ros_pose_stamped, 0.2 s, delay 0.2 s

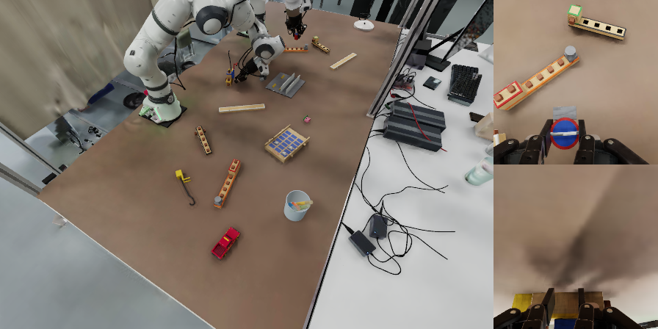R 183 -92 19, -66 -27 -70, 37 -93 1, 31. L 404 280 178, 6 44 -90, 99 -15 0, 32. Camera 850 -1135 850, -29 50 -82, 87 49 -1
right_pose: {position: {x: 0.1834, y: -0.0922, z: 0.0195}, orientation: {x: 0.904, y: 0.174, z: -0.382, w: 0.079}}
right_gripper: {position: 0.0313}
left_pose: {position: {x: 0.4044, y: 0.2797, z: 0.1782}, orientation: {x: -0.740, y: -0.633, z: -0.171, w: 0.149}}
left_gripper: {position: 0.0322}

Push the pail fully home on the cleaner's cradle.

right_pose: {position: {x: 0.1713, y: -0.0962, z: 0.0210}, orientation: {x: 0.907, y: 0.172, z: -0.377, w: 0.072}}
right_gripper: {position: 0.0315}
left_pose: {position: {x: 0.3442, y: 0.2574, z: 0.1950}, orientation: {x: -0.767, y: -0.602, z: -0.173, w: 0.140}}
left_gripper: {position: 0.0000}
